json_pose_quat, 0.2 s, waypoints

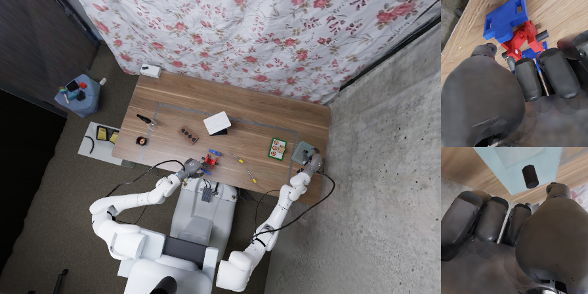R 659 -575 116, 61 22 -76, -39 92 -6, 35, tips -28 -148 235, -26 -192 234, 0 -139 141, 17 -145 132, 34 -150 121. L 372 41 116, -4 -30 -95, 100 -6 -3, 25, tips -40 151 233, -40 186 233, -8 139 139, 10 147 132, 30 150 125. Camera 310 -83 1305, 19 5 -98, 25 -97 0
{"right": {"position": [0.659, -0.575, 0.116], "rotation": [0.343, -0.198, 0.917, 0.044], "gripper": 0.035, "thumb": [-0.028, -0.148, 0.235], "index": [-0.026, -0.192, 0.234], "middle": [0.000, -0.139, 0.141], "ring": [0.017, -0.145, 0.132], "little": [0.034, -0.150, 0.121]}, "left": {"position": [0.372, 0.041, 0.116], "rotation": [0.095, 0.719, 0.678, -0.120], "gripper": 0.025, "thumb": [-0.040, 0.151, 0.233], "index": [-0.040, 0.186, 0.233], "middle": [-0.008, 0.139, 0.139], "ring": [0.010, 0.147, 0.132], "little": [0.030, 0.150, 0.125]}}

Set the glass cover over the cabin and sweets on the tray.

{"right": {"position": [0.657, -0.572, 0.088], "rotation": [0.343, -0.194, 0.918, 0.046], "gripper": 0.034}, "left": {"position": [0.372, 0.040, 0.116]}}
